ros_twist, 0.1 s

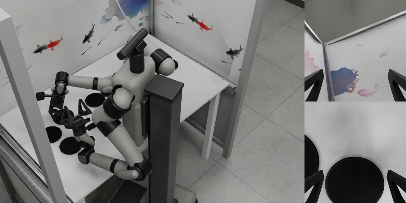R 529 29 49, 27 16 -95, 51 -86 0, 89. L 255 164 359, 37 -35 86, -9 -94 -34, 90. Base. Camera -587 1012 1573, 33 -61 -72, -88 -48 0

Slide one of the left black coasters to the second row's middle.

right_twist: {linear: {x: -0.014, y: -0.004, z: -0.009}, angular: {x: -0.03, y: 0.06, z: -0.01}}
right_gripper: {position: 0.089}
left_twist: {linear: {x: 0.000, y: 0.000, z: 0.000}, angular: {x: 0.00, y: 0.00, z: 0.00}}
left_gripper: {position: 0.089}
cmd_vel: {linear: {x: 0.000, y: 0.000}, angular: {z: 0.00}}
